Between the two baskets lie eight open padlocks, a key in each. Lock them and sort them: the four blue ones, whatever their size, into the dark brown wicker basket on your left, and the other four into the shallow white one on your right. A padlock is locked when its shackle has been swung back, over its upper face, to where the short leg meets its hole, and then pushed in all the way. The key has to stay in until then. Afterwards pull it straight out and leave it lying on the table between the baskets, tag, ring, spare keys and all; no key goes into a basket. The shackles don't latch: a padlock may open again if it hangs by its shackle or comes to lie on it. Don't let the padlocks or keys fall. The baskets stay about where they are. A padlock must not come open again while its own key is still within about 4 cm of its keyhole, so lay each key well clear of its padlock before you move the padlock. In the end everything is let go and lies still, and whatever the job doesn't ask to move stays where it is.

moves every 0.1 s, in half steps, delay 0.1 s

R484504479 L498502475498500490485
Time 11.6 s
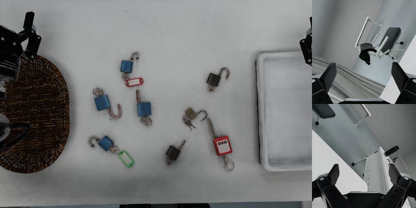C584 R593632316499514599562422512088e590592202 L426629323513503599460409508088e414592204

R469508456 L497504451497500482485
R453520428485494474500 L488514420493500468476
R444526410469488446500 L485516402490500456484
R441520405462478430500 L484520384486500445476e461508387
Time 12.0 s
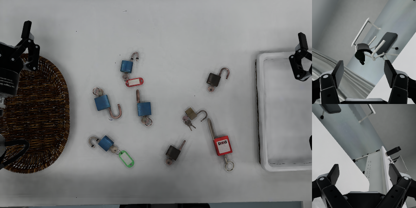C584 R585634306499522598550416519087e596592193 L426629311514503599443419510064e408592194

R441520408457470423500 L484522375484500435483e470504379
R445514416455460422494 L484528368482500431476
R449506424457454423494 L484526368481500432484
R457500433460448429490 L485522374484500438476
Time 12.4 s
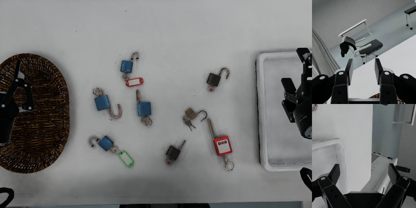C584 R572641286498555583490417555084e608580191 L424631287516505599411458517035e401591173

R451498437460444436493 L485522376485500443483
R451498439460438439489 L487520396486500457476
R446498443460430444493 L489514416490500474484
R446500440461426453490 L494508454495500488495
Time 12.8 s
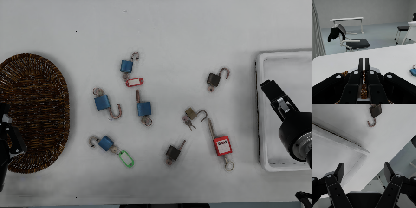C584 R563644271498578562438451560073e610566202 L422634267519507598402493519005e397585159

R442498442461422460493 L498506483
R437496441461416465490 Le509508486
R432500434462414471493e410438568 Le513510485
R436516429467424481500 L501504496
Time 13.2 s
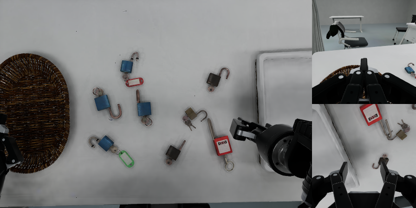C584 R551647252498596527401494514060e596547222 L421635261519508598402499519000e397583155

R437524435470434489500 L503502497
R463542457481462495500
R483550489496486499500e447512524
R498534493e463502514
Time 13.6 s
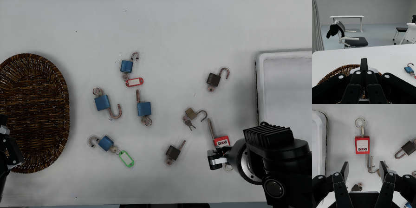C584 R541652242498599510403500477057e585545229 L422635261519508598402499519000e398584155

R495506503 Le509508492
R497500503 Le508508494
hold
hold
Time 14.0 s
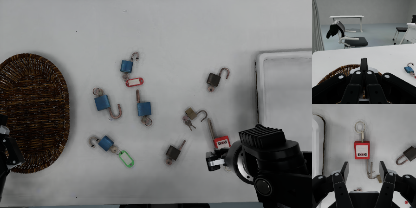C584 R542656241499600509403501476057e580546231 L422635261519508598402499519000e399584154

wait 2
R500526503 L524506496499504502500
R502554504 L549510494498510506500
R504572495498498499500 L576516490496518507500
R504576495e461548507 L591518487494524511500
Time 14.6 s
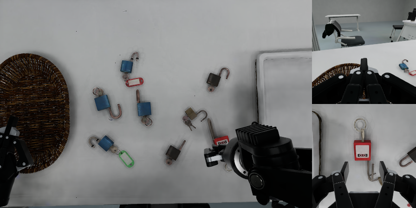C584 R541663243498599510403501476057e578551231 L429637260524510596403496525000e399585154

R502560494e464534506 L608518485493530512500
R499538494 L616518484494536513500
R499522494 L619518484493540515500
R502516494 L618518486494542516500
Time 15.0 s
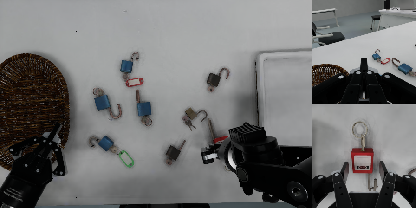C584 R542673243498600510403501475057e573557232 L452642255545520587413489548000e400588157

R503508497497500500460 L620516487499542514500
R502504494497500500460 L618516488498542512500
R503502497498500499460 L618514488500538510500
R503502497498500499462 L614514490501534508500
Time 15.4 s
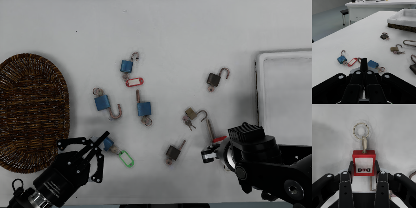C584 R542674243498600509403500475038e573558232 L476647251567529569433482572000e402592165

R503502497500500500462 L599512490501526506500
R503502497500500500462 L579508495502518504500
R504502495e493496502 L543502499502510501500
R504502495e493496502 L513498503
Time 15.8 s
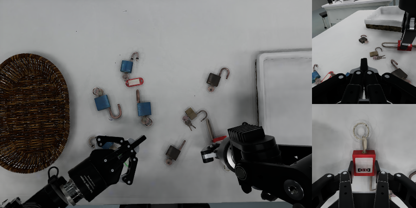C584 R541674243498600509403501475038e572558232 L494650249576532557447480582000e407598172

R501502496
R501502496
R502502494
R502502494
R503502497
R503502497
R502502494
R502502494
R501502496
R503502497
R502502494
R502502494
R501502496
R501478496
R501454496
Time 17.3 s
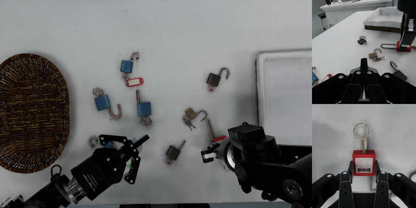C584 R542674242498600509403500475038e572556232 L495650249577532556448479583000e408598173

R498432506500466503490
R492420509502430507490
R481430513505418509490
R466442516507416511490
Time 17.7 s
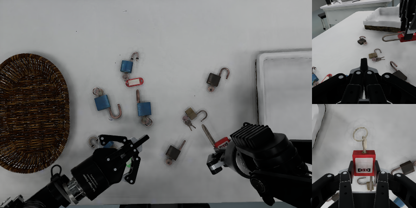C584 R540661242492599507418497443038e573545233 L495650249577532556448479583000e407598173

R456458516508414509490 L501490480
R450470516511414509490 L500480459498502499500
R446478515514414511490 L498474433496506499500
R443482515515414513490 L496470419496508502500
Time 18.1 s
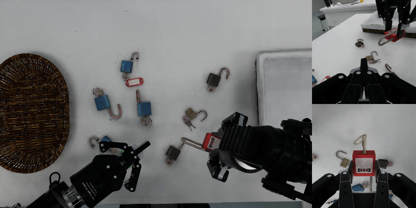C584 R531653245480598504470498405038e568537233 L496646244578531555449480584000e405596170

R440482516518416512490 L503468412496508502500
R436482518523416513490e479500501 L508468411496506499500
R440482516520430511490e489504501 L524490452496504499500
R446484512515448510490 L535512492
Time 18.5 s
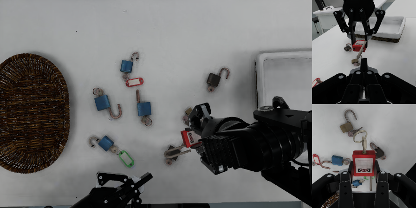C584 R520650248470595502527511404038e562535234 L497639229580531551453481586000e400590163

R469492506508472506490 L526506509
R490496502502494501490 L510498503
hold
hold
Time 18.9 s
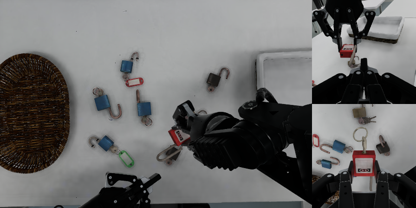C584 R514648250466594501546518413038e560536234 L502640229581531550454482587000e403593163

hold
hold
hold
hold
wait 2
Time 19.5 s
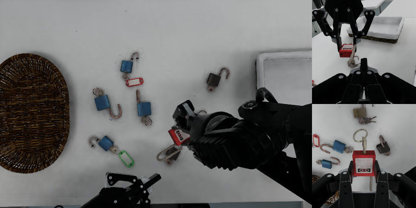C584 R514648250466594501546518413038e560536234 L502640229581532550454482587000e403593163

hold
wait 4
L527510514
L555518527
L543504530
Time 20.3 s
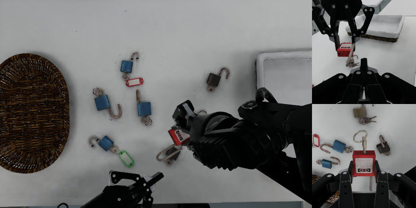C584 R513648250466594501546518413038e560536234 L505642230580533550454482587000e405595165

L515494526
L492492535
L483486546
L478488546
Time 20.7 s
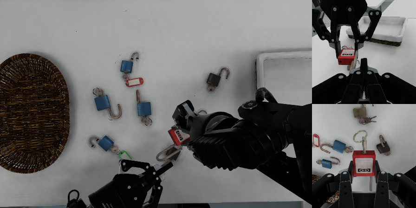C584 R513648250466594501547518413038e560536234 L507642236581532549454483587000e408598169

L477494543
L476500542
L476506542
L481512529
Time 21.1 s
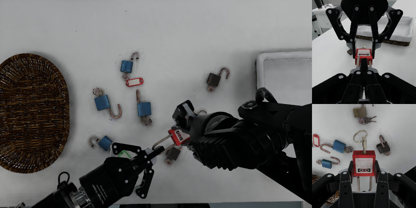C584 R513648250466594501546518413038e560536234 L503641244581532549454483587000e407598173

L489512514
L496508505
L496506505
L494494498
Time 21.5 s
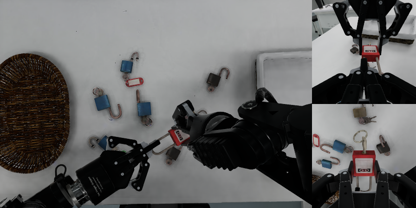C584 R513648250466594501547518413038e560536234 L501643246581531549454482587000e407597174

L490484490
L482486475
L472496464
L476516473
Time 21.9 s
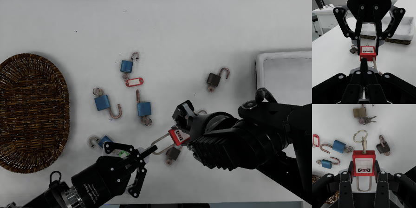C584 R513648250466594501547518413038e560536234 L499640242581531549454482587000e405596172

L482528488
L502524501
L520516511
L527508517
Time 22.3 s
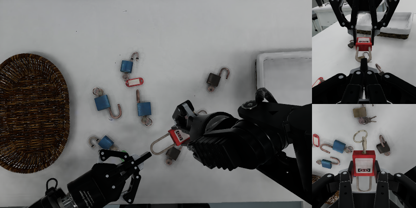C584 R513648250466594501547518413038e560536234 L497645240581532549454482587000e404595170

L526510519
L515506513
L505502507
R494500498 L487500494
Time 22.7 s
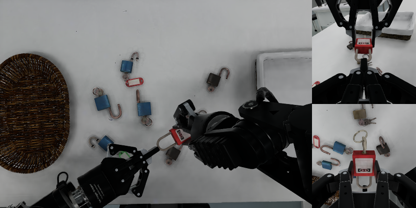C584 R514648250466594501546518413038e560536234 L501646242581532549454482587000e407598172

R494500498 L472498487
L457492477
R504502501 L448484472
R504502501 L466490482
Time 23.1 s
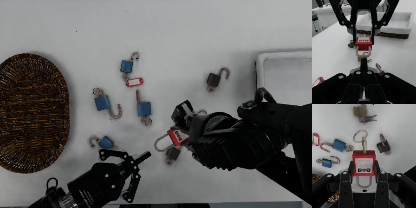C584 R513648250465594501547518413038e560536234 L495645239581531550454482587000e404594169

L487500494
hold
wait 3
R500500500487532500490 L507494504499502502514
R500500500476566501490 L516488506497502503512
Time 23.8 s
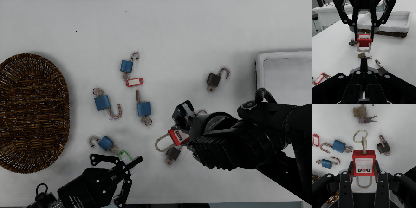C584 R513648250466594501542516411038e560536234 L492644237581532549454482587001e401592168

R499498502467590502490 L520482511499500504520
R499498502462604502490 L522480511499500504513
R497500503462608502490e552540496 L516486508500500500519
R500500503462608499490e553544495 L509492505501500498513
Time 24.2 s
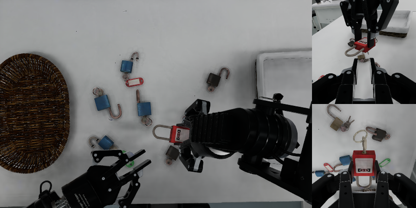C584 R513648249466594501474492404038e567540234 L496641239580536548455482587025e401592169

R503502500460608501490 L502498501500500500519
R502502501462608502490 L502500501500500500514
R503502500460608501490 L502500501500500500508
R502500501460606501490
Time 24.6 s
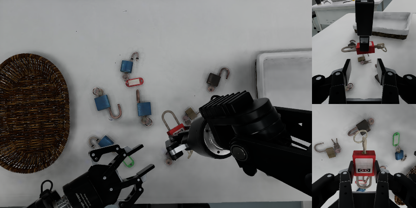C584 R513648249467594501413470460038e575548232 L496641239580535548455482587046e401592170

R502500504463606501490
R502500504463608501490
R501500498463600501490
R501500498466594500490e505502497
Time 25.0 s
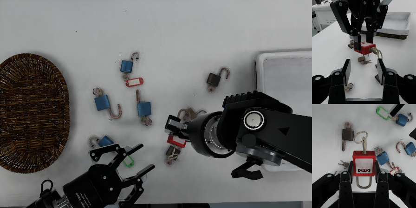C584 R513648249467594500415470544038e579552231 L496641239580535548455482587046e402593170

R498500499473578501490e500494500 L518508510
R499498504479562501490 L536516522
R496496505489534501490 L545514527
R499500504499508502490 L544512528
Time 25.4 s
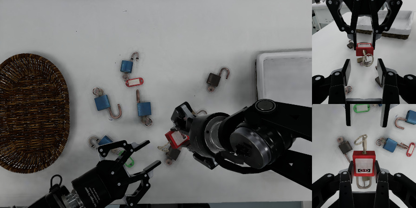C584 R512648249467594499450483585038e580553230 L499643241580536548455483588046e404595172

R499498504e488480505 L536510522
R499498504e485476509 L527506517
R496494507 L515504510501500498460
R495496503 L505500504501500498460
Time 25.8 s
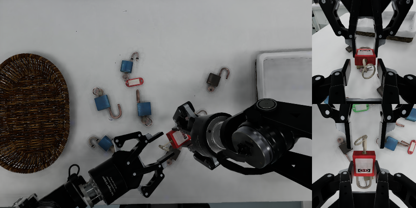C584 R513648249466594500453483587038e579551231 L507646245580536548455483588040e410600176

L500500500500500500467
R501502496 L499496504502500501478
L499496504502500501478
L498496506503498500478
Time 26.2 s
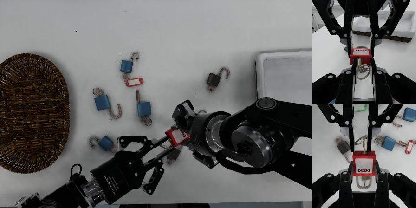C584 R512648250466594500453483587038e579551231 L508646245580536548455483588022e411601177

L498496506
L499498504
L499498504
L499498504
L499498504
L499498504
L499498504
L499498504
L499498504
L499498504
L499498504
L499498504
L499498504
L494496501
L488494498
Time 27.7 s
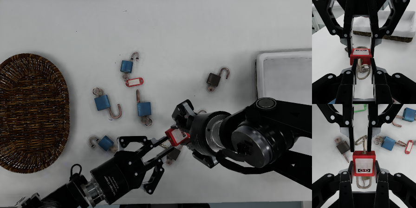C584 R512648250466594501453482587038e579551231 L508646245580536548455482588022e411601177

L478488489
L469484485
L461482481
L457484480
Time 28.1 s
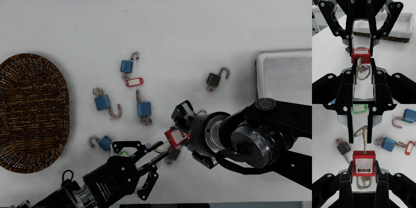C584 R512648249466594500453483586038e579551231 L503643243580534549455482587022e407598174

R496498507 L466534485488498505490
R496496507 L470580501480492509490
R496496507 L477598512474488510490
R498498506 L485600511471486510490
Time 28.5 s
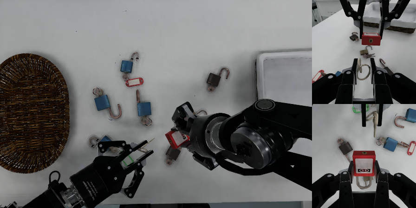C584 R512648249466594499452484586038e579551231 L495651244576542550450487586022e406597173

R499498504 L498590509474486510490
L511578506478488508490
L516560503486494504490
L516546500490496502490
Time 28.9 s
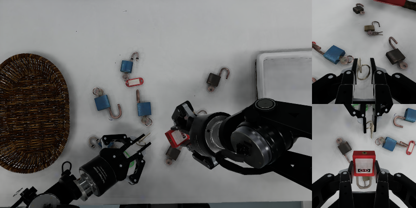C584 R512648249466594500453483586038e579551231 L494668247567555550442497582022e412602176

L512526495494498501516
L509510492497502500516
L505504491497502500513
L503504490
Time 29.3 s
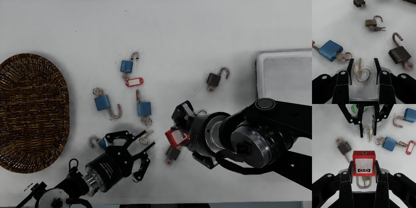C584 R512648249466594500453483586038e579551231 L495672248566556550441499580034e416603177

L503504490
L503506490
L502506491
L502504494
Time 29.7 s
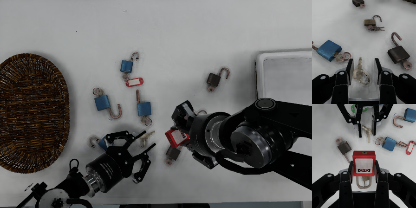C584 R512648249466594500453483586038e579551231 L495672247566557549441499581037e416603177

L501502496
hold
hold
hold
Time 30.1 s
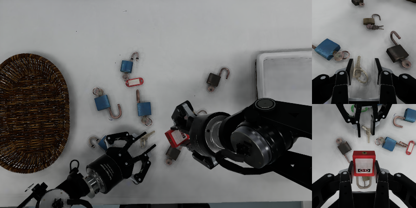C584 R512648249466594500453483586038e579551231 L495673247566557549441499581037e415603177

R529502509501498496490 L497480497507502498500
R559502517502496494490 L492460494511502496500
R591504528503496490490 L480444499519502495494
R609504535505494488490 L472432508525502495494
R619504538504494485490e523462491 L465428523531500494481
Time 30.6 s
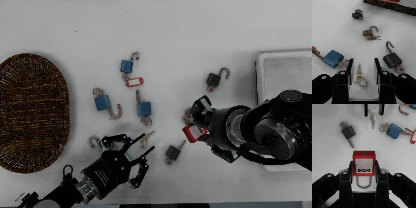C584 R525648253470595500448484584038e584548229 L494663246569549553443493582034e411601174

R623504536506492484490e515462491 L462424536535500492484
R619498544508490484490 L466440535527500496475
R620500539507490482490 L472454531518500500482
R623504536505490481490 L485474519508500499494
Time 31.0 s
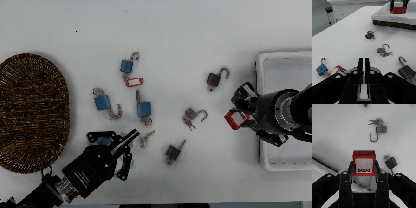C584 R546649259479598502441486580038e587542228 L489650252572535561442481579006e406597171

R621504535504490480490 L492490509
R621504535504492480490e496494502 L497496503
R621504532502490481490e493500505 L496496505
R616508538504488483490 L496496505
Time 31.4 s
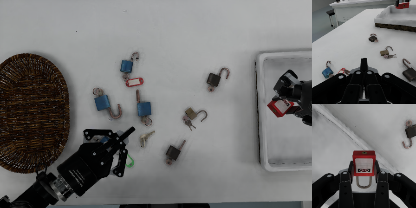C584 R571650266492600504434492575038e589541226 L488647253572533562442478579000e405596172

R616518536503490484490 L496496505
R593550519501494486490
R564574514500494487490
R530584499496494492490
